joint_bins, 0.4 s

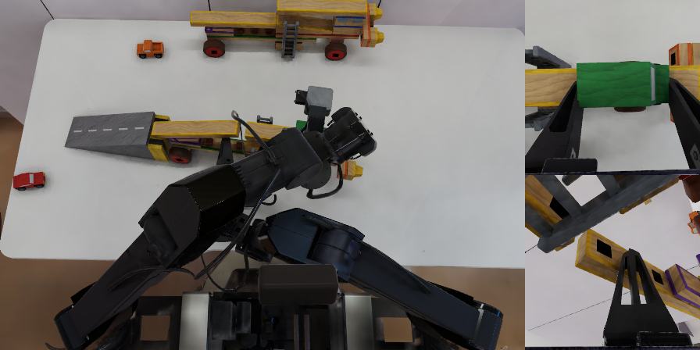R joints 67 155 -80 -76 -67 119, 352 104 120, 100 -1 -1, 0 49 -87, 0. L joints -58 136 -120 46 29 -43, 340 -60 174, 62 -9 -78, -14 -99 1, 62. Camera -1 33 954, 32 0 -95, 0 -100 0

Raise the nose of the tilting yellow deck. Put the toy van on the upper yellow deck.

128 128 128 128 128 128 0 128 128 128 128 128 128 195
